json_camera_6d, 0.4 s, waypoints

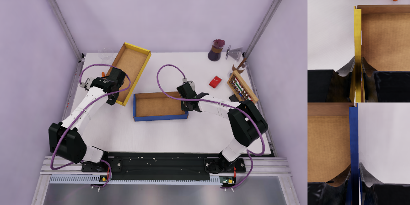R 184 21 1051, 1 -10 99, 100 -5 -2, 8. L -222 -18 934, -44 2 90, 41 -89 22, 8. Camera 966, -2 -49 -87
{"right": {"position": [0.184, 0.021, 1.051], "rotation": [-0.050, -0.994, -0.099, 0.999, -0.048, -0.018], "gripper": 0.008}, "left": {"position": [-0.222, -0.018, 0.934], "rotation": [-0.802, -0.465, -0.376, 0.410, -0.885, 0.221], "gripper": 0.008}}

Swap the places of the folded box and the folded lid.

{"right": {"position": [0.192, 0.073, 1.015], "rotation": [-0.023, -0.993, -0.119, 1.000, -0.021, -0.018], "gripper": 0.000}, "left": {"position": [-0.222, -0.018, 0.934], "rotation": [-0.802, -0.465, -0.376, 0.410, -0.885, 0.221], "gripper": 0.000}}
